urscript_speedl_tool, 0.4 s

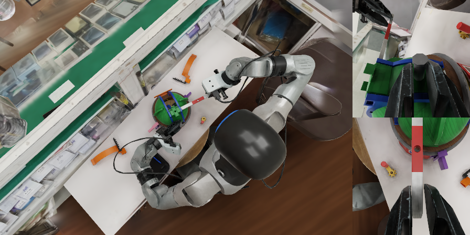R 121 759 277, -46 86 -22, -46 -2 89, 12. L 11 804 175, 74 13 66, 17 91 -37, 11. Camera 919, 0 97 24, 100 0 0

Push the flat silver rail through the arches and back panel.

speedl(in_tool([0.013, 0.000, 0.008, 0.00, 0.00, 0.00]), a=5) # right
rq_move(255) # right
speedl(in_tool([0.000, 0.000, 0.000, 0.00, 0.00, 0.00]), a=5) # left
rq_move(255) # left
